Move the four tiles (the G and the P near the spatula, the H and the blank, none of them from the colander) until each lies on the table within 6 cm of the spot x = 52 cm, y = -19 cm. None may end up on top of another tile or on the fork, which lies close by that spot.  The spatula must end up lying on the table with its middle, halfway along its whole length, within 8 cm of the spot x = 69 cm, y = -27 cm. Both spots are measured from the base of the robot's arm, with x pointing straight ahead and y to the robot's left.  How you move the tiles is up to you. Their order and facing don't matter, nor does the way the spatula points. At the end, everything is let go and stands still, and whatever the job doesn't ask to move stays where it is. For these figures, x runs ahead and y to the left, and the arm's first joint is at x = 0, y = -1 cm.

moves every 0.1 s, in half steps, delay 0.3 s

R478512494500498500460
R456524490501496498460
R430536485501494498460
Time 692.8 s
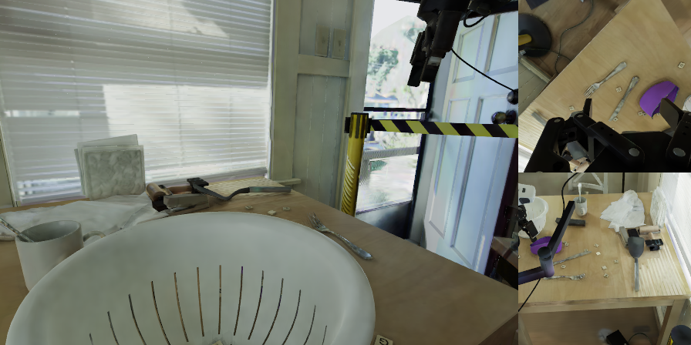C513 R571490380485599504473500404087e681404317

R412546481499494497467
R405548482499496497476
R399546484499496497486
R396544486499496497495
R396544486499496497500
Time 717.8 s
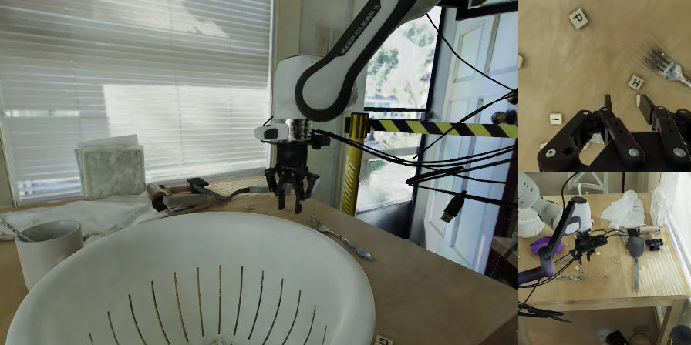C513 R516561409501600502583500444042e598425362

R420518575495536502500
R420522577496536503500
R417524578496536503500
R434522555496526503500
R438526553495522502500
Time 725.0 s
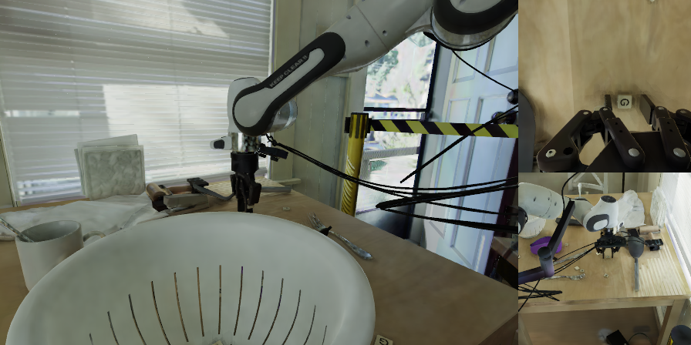C513 R488571426501600500550500413042e582459368

hold
R500500500500498500460
R500500500500498500460
R500500500500498500461
R500500500500500500470
R500500500500500500479
R500500500499500502483
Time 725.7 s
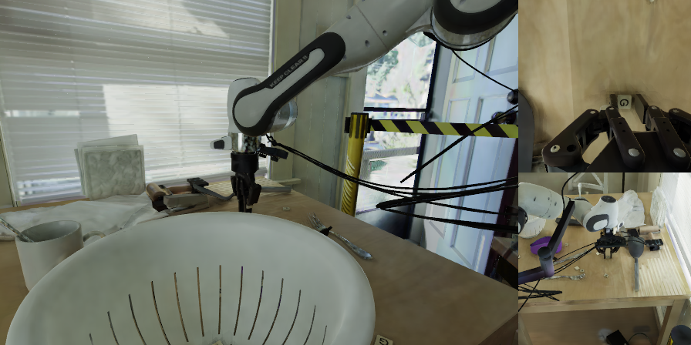C513 R488571426501600500550500414025e582459368

R500500500499500502483
R500500500499500502483
hold
hold
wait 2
R501482498
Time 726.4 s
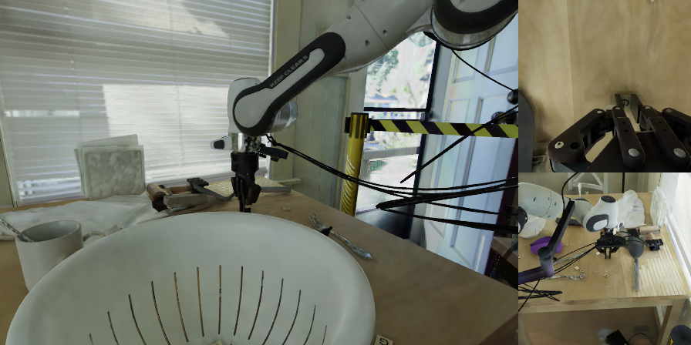C513 R488571426501600500550500414017e582459368

R504466497
R527444480
R552430460
R573436444
R587446433
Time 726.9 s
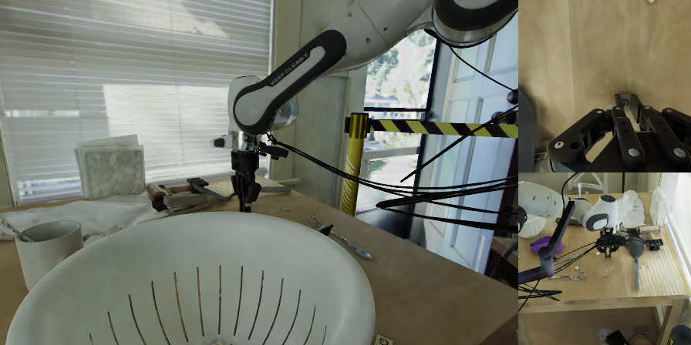C513 R488570426500600500550500414017e582456368

R596458428
R579472440
R581480441499504497490
R579484440
R583484437
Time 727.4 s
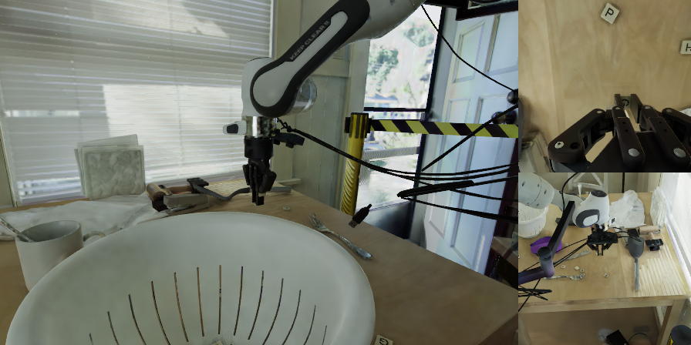C513 R498561418500600500551500414017e588439364

R566486449
R567486447
R568488446
R574490442502506501490
R558490452502506501490
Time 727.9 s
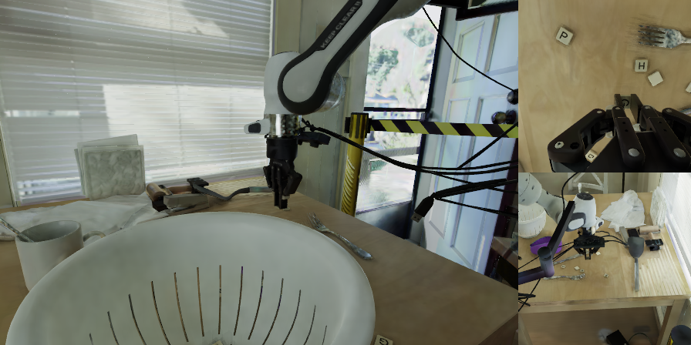C513 R512559408501600499551499414017e595426359

R560494453502506501490
R561498451
R564504448
R547500462
R538508467
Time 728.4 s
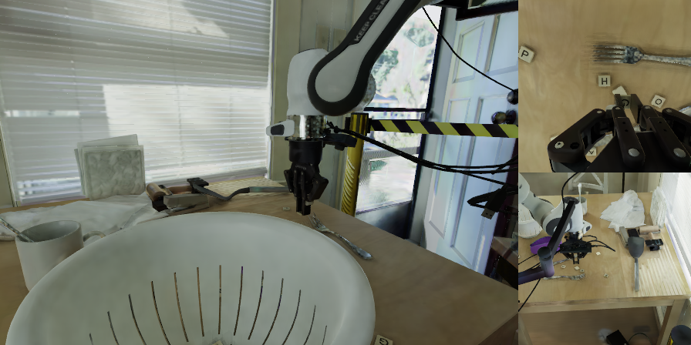C513 R525560399501600499550498413017e601418355

R527512475
R521516479
R510520489
R497522496
R487520505
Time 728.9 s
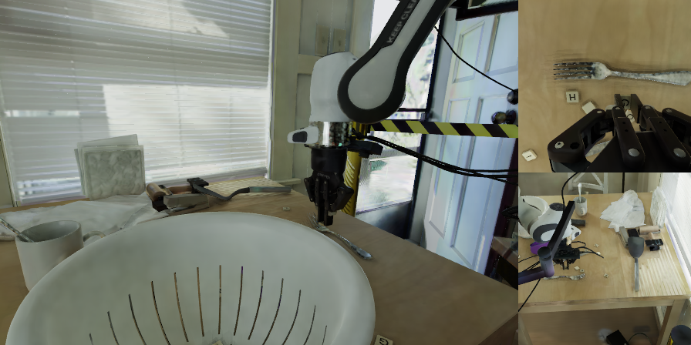C513 R536563391501600498550498413017e605414352

R482520509
R480524510
R479524512
R477524511
R477522511
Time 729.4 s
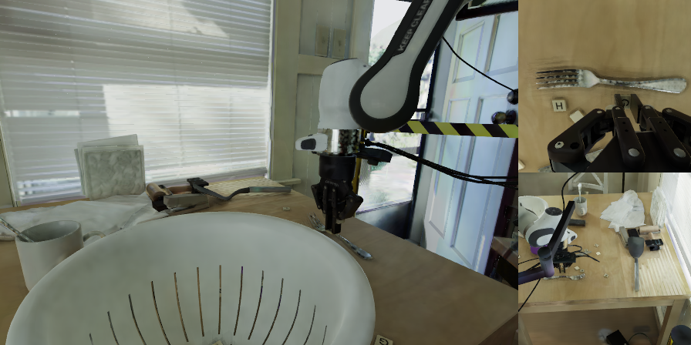C513 R539566389501600498550498413017e605414352

R476520513
R476520513
R475516515
R475514515
R475512515
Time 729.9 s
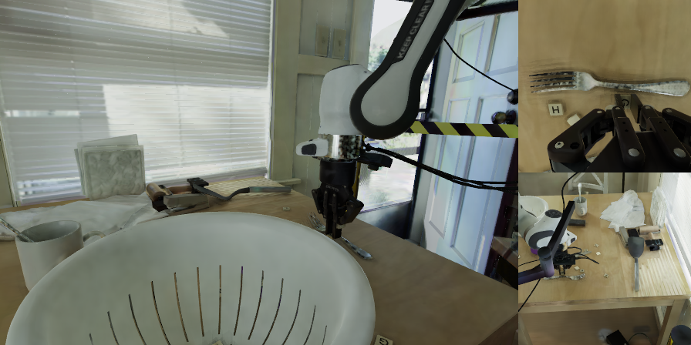C513 R539568388501600498550498413017e604415353

R475510515
R475508515
R475508515
R475508515
R481508513
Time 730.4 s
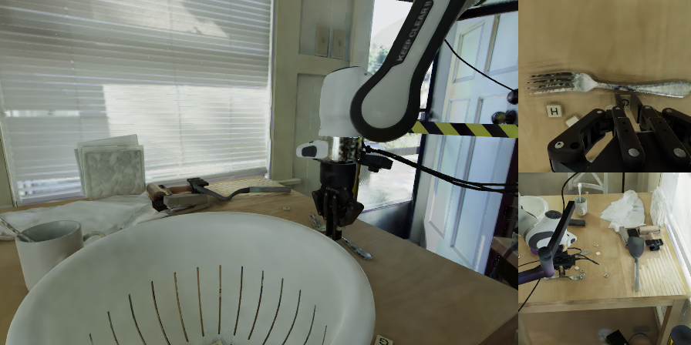C513 R539569388501600498549498413017e603416354

R489506508
R497504505
hold
R503498499
R504496497
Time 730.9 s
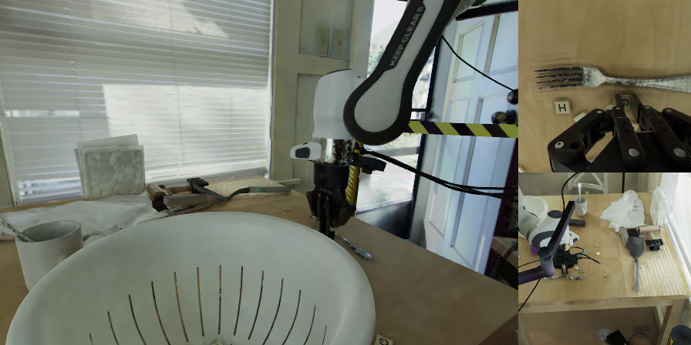C513 R536571390500600500548500412017e602418354

R504496497
R504496497
R505496498
R505496498
R505496498
R504496497
R504496497500500500515
R504496497500500500515
R504496497500500500515
R504496497500500500507
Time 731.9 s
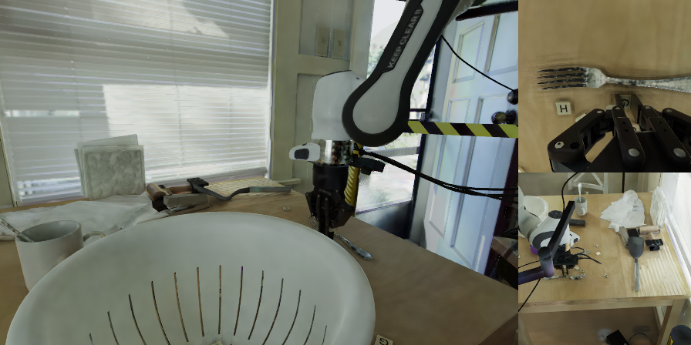C513 R536571390500600500548500412017e601418354

R504478497
R503462499
R493444523500506500510
R485432546500514500510
R476440570500522500508
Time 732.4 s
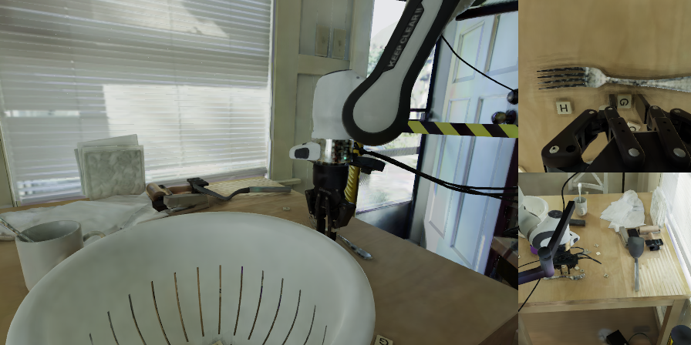C513 R536570390501600500548500412032e602418354

R465454588499528502500
R460472594497532501500
R465492570496524503500
R460506572496524503500
R456518574496528503500
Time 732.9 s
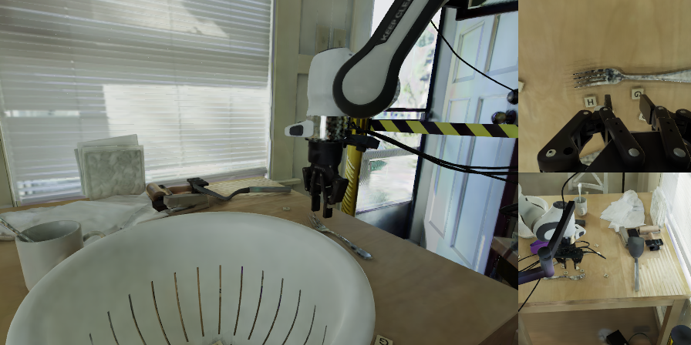C513 R534559400501600501539501408042e605414353

R450522587495532502500
R455522572495524502500
R453528577495524502500
R451532581495526502500
R446536592496530503500
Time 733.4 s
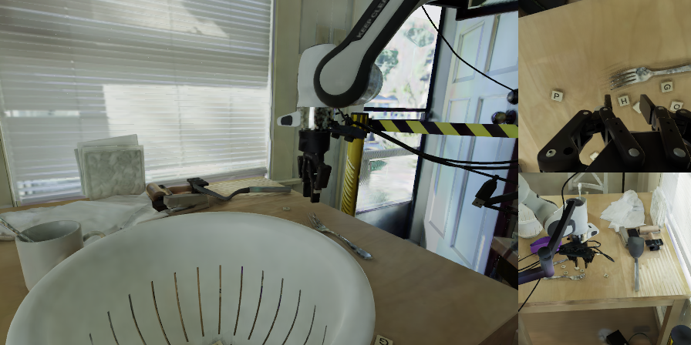C513 R530555413501600502524501403042e604417356

R454534574496524503500
R454544574496522503500
R456548570495520502500
R456548565495518502500
R461554559495512502500
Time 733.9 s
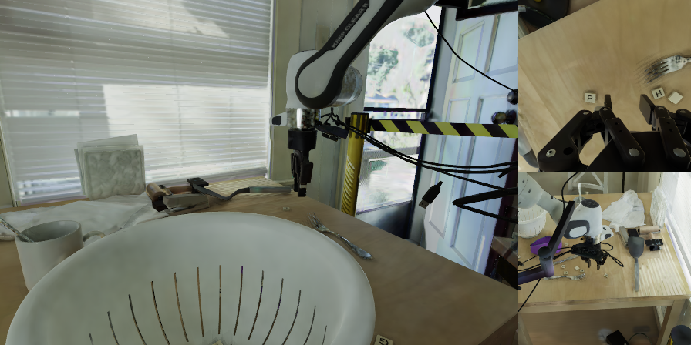C513 R525556426501600502509502400042e599424362

R464558547496508503500
R470556535496506505500
R476556524496504505500
R479550517496504505500
R481544511496502505500
